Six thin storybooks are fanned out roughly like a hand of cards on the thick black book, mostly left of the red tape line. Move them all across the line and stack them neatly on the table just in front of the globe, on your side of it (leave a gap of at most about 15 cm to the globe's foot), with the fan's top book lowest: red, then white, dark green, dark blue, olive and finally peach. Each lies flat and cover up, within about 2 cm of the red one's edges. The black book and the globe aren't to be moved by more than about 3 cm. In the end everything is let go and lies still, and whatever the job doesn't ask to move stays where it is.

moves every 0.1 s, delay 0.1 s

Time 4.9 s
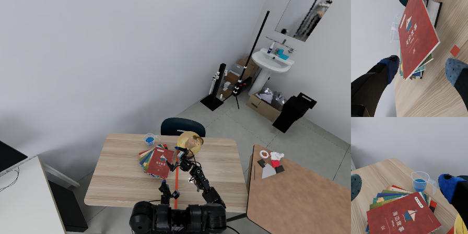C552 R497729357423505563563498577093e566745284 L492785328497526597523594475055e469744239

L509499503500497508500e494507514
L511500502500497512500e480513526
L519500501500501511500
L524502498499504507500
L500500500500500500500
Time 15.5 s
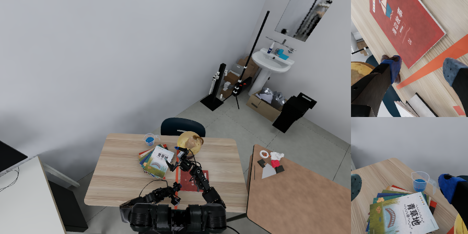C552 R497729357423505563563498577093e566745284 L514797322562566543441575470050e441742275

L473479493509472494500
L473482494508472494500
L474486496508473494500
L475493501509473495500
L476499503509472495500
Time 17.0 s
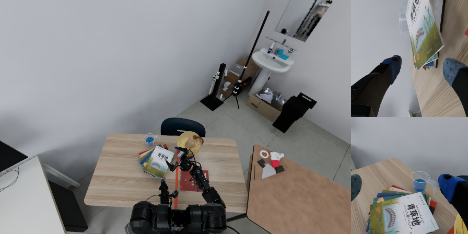C552 R497729357423505563563498577093e566745284 L487786328486524596505597476050e453748255

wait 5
L499506506
L498512512
L497515519
L498515523
L497510524
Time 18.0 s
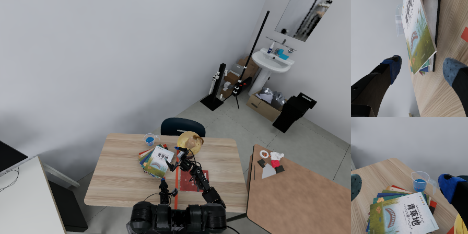C552 R497729357423505563563498577093e566745284 L486791333487525596503597475050e455749259

L497505524501499501500
L497499522
L498497519
L499494512502500500483
L500493507503500500483
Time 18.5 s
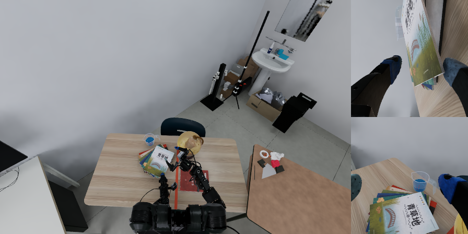C552 R497729357423505563563498577093e566745284 L485792342487524596502597476046e457750265

L500492502503500500474
L500489501504500500482
L500485500504500500481
L500484498503499500489
L500479497502500500489
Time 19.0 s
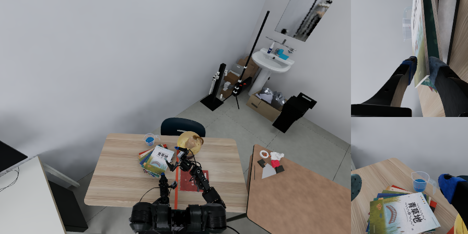C552 R497729357423505563563498577093e566745284 L485787344486519597502598481005e456750265

L501475496502500500495
L500477497
L500481498e489496502
L499489500e492497504
L500494501
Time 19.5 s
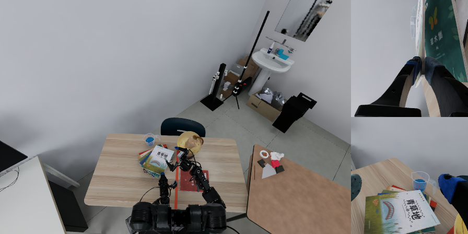C552 R497729357423505563563498577093e566745284 L485779342486519597501598481003e452749263

L501496502
L501496501
L501496501
L501496501
L500497501
L500498501
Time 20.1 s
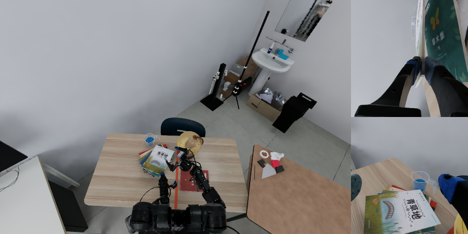C552 R497729357423505563563498577093e566745284 L485779342486518597501598482003e451748264

L500498501
hold
hold
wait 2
L507500491500509500498
L514500482500518500498
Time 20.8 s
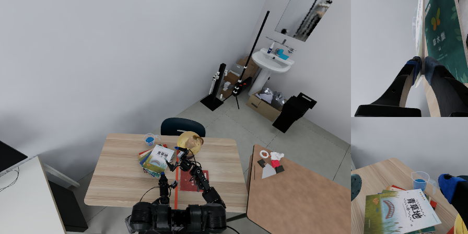C552 R497729357423505563563498577093e566745284 L485778342488517598501599483003e450748264

L520503471499527500498
L521505465498530501498
L521505463498532502498
L521504463498532501498
L521504463499532501498
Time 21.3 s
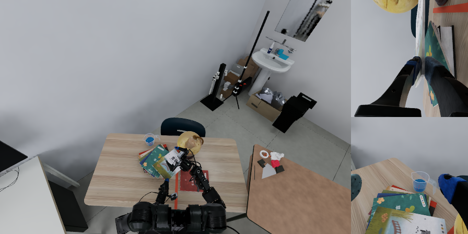C552 R497729357423505563563498577093e566745284 L497778329534516593494599485003e438741262

L521503463499532501498
L522502465499532501498
L522501468500531500498
L524505482499525501498
L525510496498520503498e509509508
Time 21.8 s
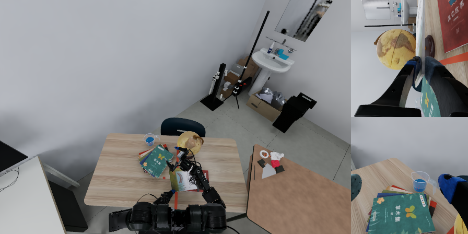C552 R497729357423505563563498577093e566745284 L510779310581519556485598490003e433736267

L530516517498512503498e521520511
L533518531498505503498
L532515534498502502498
L528511530498502501498
L519506519
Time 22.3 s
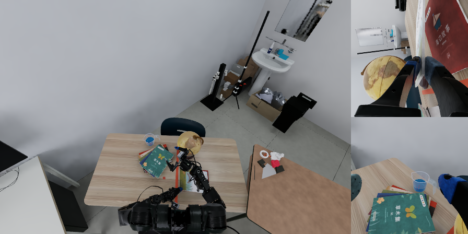C552 R497729357423505563563498577093e566745284 L522788318586527544476596489003e440742273

L511503511
L505502503
L502501501
hold
hold
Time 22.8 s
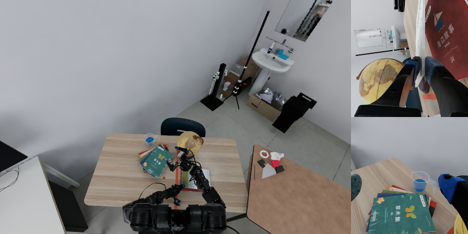C552 R497729357423505563563498577093e566745284 L526789322586527544475596489003e445745276

hold
hold
hold
hold
hold
hold
